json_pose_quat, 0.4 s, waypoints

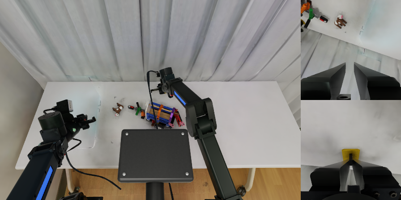R 608 -56 17, 50 12 -86, -24 97 0, 5. L 323 288 211, 76 -8 -65, -15 94 -30, 15. Camera 21 13 852, 52 1 -85, 2 -100 0
{"right": {"position": [0.608, -0.056, 0.017], "rotation": [0.262, -0.116, 0.957, 0.032], "gripper": 0.005}, "left": {"position": [0.323, 0.288, 0.211], "rotation": [0.407, -0.132, 0.898, -0.105], "gripper": 0.015}}

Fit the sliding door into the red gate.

{"right": {"position": [0.604, -0.064, 0.046], "rotation": [0.257, -0.114, 0.959, 0.033], "gripper": 0.000}, "left": {"gripper": 0.016}}
